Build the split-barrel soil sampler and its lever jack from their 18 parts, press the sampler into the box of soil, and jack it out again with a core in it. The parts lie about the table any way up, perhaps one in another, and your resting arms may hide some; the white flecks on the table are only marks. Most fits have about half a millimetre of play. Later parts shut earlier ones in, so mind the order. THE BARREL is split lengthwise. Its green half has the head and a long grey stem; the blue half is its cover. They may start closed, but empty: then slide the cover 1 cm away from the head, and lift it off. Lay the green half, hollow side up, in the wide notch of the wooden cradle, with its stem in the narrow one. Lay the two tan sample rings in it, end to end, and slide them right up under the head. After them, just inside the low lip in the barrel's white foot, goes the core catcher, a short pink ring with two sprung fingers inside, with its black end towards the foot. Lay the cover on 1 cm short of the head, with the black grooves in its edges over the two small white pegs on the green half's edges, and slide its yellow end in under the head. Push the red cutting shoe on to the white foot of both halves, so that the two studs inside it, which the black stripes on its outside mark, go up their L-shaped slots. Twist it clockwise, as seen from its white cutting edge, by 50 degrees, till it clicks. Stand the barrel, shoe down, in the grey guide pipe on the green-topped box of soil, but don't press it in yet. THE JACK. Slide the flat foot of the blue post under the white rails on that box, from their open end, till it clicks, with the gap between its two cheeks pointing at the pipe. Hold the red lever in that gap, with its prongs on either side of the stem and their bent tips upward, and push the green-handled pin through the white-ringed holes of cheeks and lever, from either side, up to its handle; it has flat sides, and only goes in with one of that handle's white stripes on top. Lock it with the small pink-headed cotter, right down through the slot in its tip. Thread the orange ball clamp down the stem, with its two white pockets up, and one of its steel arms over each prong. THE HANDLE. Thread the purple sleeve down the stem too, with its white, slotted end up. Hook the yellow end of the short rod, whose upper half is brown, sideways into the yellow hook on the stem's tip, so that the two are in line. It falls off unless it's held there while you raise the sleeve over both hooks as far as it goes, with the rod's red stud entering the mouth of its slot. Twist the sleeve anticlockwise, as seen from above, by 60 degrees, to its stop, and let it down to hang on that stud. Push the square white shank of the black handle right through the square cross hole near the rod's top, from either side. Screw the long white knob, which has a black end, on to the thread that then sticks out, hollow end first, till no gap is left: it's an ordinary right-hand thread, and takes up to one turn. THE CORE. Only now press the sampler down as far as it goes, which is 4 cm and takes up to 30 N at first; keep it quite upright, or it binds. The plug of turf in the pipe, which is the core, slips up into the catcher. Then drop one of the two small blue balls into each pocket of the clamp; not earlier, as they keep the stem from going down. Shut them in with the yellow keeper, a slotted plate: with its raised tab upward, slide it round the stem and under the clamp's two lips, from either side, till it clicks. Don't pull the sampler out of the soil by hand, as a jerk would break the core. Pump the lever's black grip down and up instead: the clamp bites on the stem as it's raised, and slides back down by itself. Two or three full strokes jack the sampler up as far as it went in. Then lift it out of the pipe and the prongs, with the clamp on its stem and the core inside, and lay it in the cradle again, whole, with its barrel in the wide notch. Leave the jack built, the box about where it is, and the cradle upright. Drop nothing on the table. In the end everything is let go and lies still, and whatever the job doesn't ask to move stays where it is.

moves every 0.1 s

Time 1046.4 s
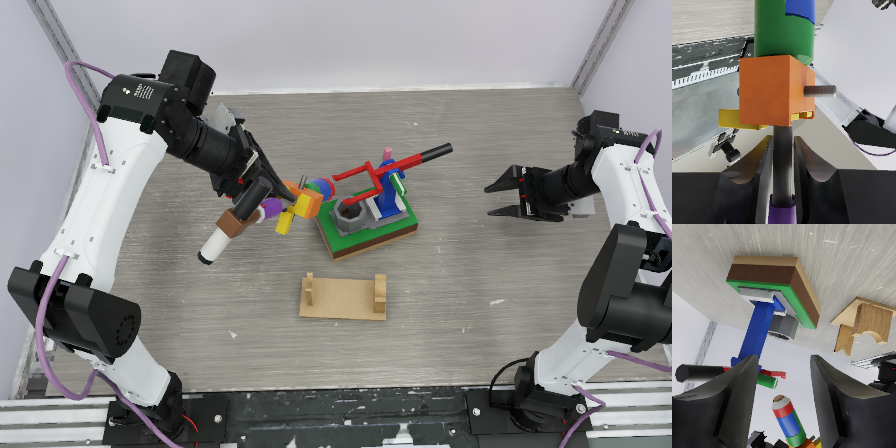C560 R565704379452585522504527404039 L480663354571570504563435542014

L498515477513522503490
L498517480513522503490
L498518482514522503490
L499520485515522503490
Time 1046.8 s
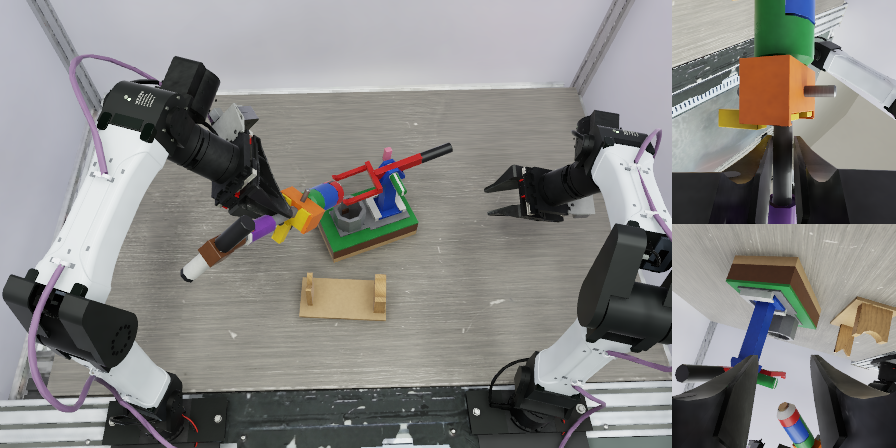C560 R565704379452585522504527404039 L480665349571570501569430515014

L500521487516522503490
L501523491517521502490
L501524494518521502490
L502526497518521502490
